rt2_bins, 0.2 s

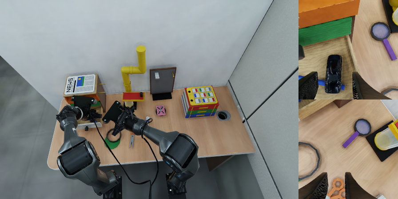R 287 93 128, 45 21 -87, 75 -62 24, 23. L 343 260 122, 48 -12 -87, -22 -97 1, 44. Camera -118 -34 916, 55 -2 -83, -7 -100 -2

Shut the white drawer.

0 128 128 128 128 128 128 196 128 129 129 128 128 128 141
